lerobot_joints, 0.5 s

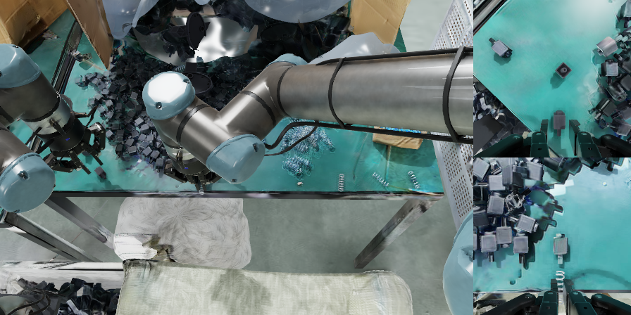R joints 141 -52 88 -126 -90 -129, 322 135 21, 0 0 -100, 0 -100 0, 10. L joints 54 -94 140 -136 -90 100, 355 384 52, 0 1 -100, 70 -71 -1, 28. Camera -1 -10 716, 49 9 -87, 5 -100 -7
{"right_j1.pos": 141.1, "right_j2.pos": -52.4, "right_j3.pos": 88.1, "right_j4.pos": -125.6, "right_j5.pos": -89.8, "right_j6.pos": -128.7, "right_grip.pos": 11, "left_j1.pos": 54.1, "left_j2.pos": -93.6, "left_j3.pos": 140.0, "left_j4.pos": -136.0, "left_j5.pos": -89.9, "left_j6.pos": 99.7, "left_grip.pos": 32}

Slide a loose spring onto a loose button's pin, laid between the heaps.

{"right_j1.pos": 140.8, "right_j2.pos": -52.2, "right_j3.pos": 87.8, "right_j4.pos": -125.5, "right_j5.pos": -89.9, "right_j6.pos": -129.0, "right_grip.pos": 0, "left_j1.pos": 54.1, "left_j2.pos": -93.6, "left_j3.pos": 140.0, "left_j4.pos": -136.0, "left_j5.pos": -89.9, "left_j6.pos": 99.7, "left_grip.pos": 32}
